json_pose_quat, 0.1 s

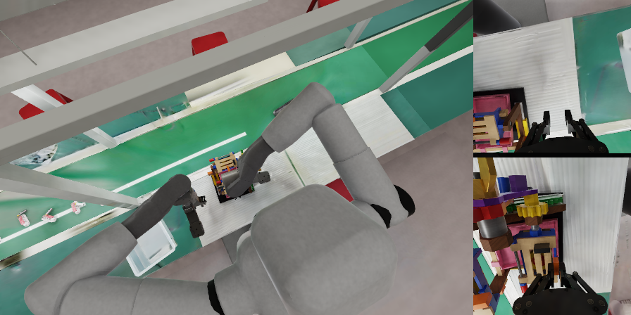R 245 42 110, 0 0 -100, -99 14 0, 8. L 253 209 134, -13 1 -99, 14 99 -1, 24. Camera 129 95 1014, 26 -13 -96, -45 -89 0
{"right": {"position": [0.245, 0.042, 0.110], "rotation": [0.001, 0.654, -0.756, -0.002], "gripper": 0.008}, "left": {"position": [0.253, 0.209, 0.134], "rotation": [0.067, -0.068, -0.995, -0.001], "gripper": 0.024}}

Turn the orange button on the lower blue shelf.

{"right": {"position": [0.246, 0.042, 0.110], "rotation": [0.001, 0.592, -0.806, -0.002], "gripper": 0.006}, "left": {"gripper": 0.023}}
